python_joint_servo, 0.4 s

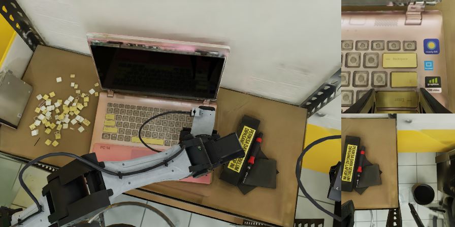R joints -12 78 99 -83 -5 -12, 280 -356 311, 47 -2 -88, 0 -100 2, 98. L joints -55 133 103 -42 -34 -59, 367 -50 38, 60 12 -80, 17 -99 -2, 43. Camera 123 -36 895, 31 8 -95, 25 -97 0
right.servo_j([-0.218, 1.361, 1.727, -1.457, -0.087, -0.203])
right.gripper.move(0.098)
left.servo_j([-0.956, 2.325, 1.789, -0.734, -0.586, -1.030])
left.gripper.move(0.043)

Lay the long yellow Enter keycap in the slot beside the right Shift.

left.servo_j([-0.958, 2.322, 1.784, -0.727, -0.584, -1.022])
left.gripper.move(0.054)
